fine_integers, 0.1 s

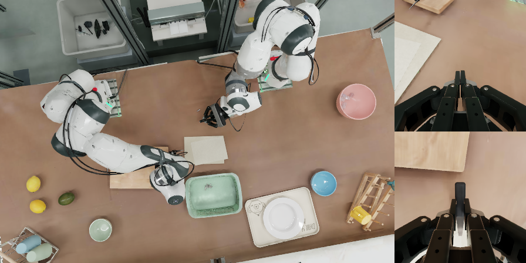R 340 -137 64, -57 0 -82, -82 1 57, 12. L 190 50 55, 9 -81 -58, -97 -21 14, 4. Camera 344 -4 1380, -7 1 -100, 18 98 0
33993,-13719,6416,18588,-18823,-5848,1243,19008,4955,5527,18550,-13895,8243,425

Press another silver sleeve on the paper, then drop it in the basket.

34002,-13731,6399,18587,-18826,-5844,0,20887,3788,6684,18663,-14566,6793,0
